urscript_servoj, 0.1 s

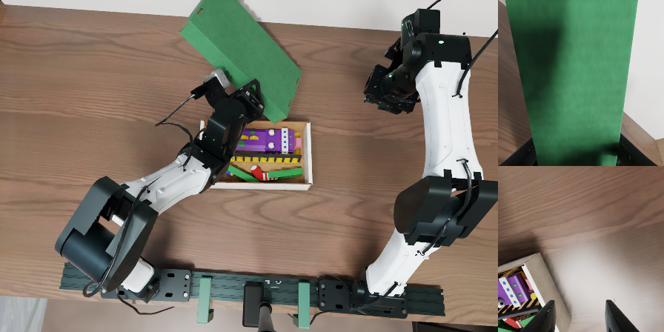R joints 0 115 114 -80 -7 18, 416 -237 197, 17 12 -98, -31 -94 -16, 31. L joints -32 96 47 30 -15 -58, 434 43 190, 92 -25 -30, 8 -65 76, 42. Camera 10 23 925, 31 1 -95, 6 -100 1
servoj([-0.0004, 2.0024, 1.9931, -1.3945, -0.1187, 0.3172]) # right
rq_move(168) # right
servoj([-0.5532, 1.6814, 0.8240, 0.5321, -0.2549, -1.0040]) # left
rq_move(136) # left

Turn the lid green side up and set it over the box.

servoj([-0.0030, 1.9840, 1.9805, -1.3927, -0.1243, 0.3051]) # right
rq_move(166) # right
servoj([-0.5544, 1.6698, 0.8076, 0.5442, -0.2479, -1.4838]) # left
rq_move(155) # left
